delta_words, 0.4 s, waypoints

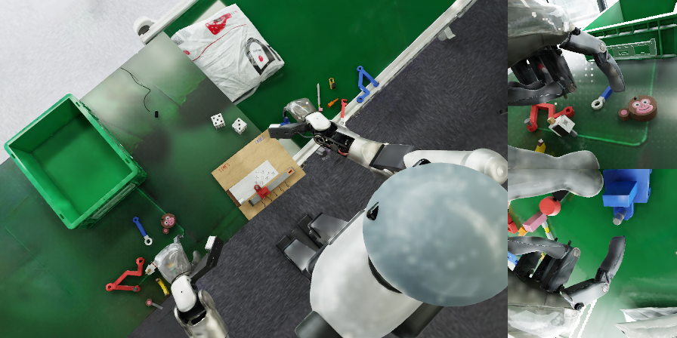R 123 1245 417, -17 99 0, -39 -6 92, 39, tips 94 96 104, 39 149 136, 15 103 70, -4 109 76, -20 105 68. L -213 1089 -50, 1 97 24, 66 17 -73, 55, tips 98 -97 97, 41 -161 135, 15 -101 70, -3 -112 70, -17 -107 70. Camera 1236, -1 98 18, 100 1 0

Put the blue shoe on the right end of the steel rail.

R left 4 down 30 near 1 tipright 1 close 21t498506499i500489497 L right 0 tipaway 0 open 5t500499500m500500500
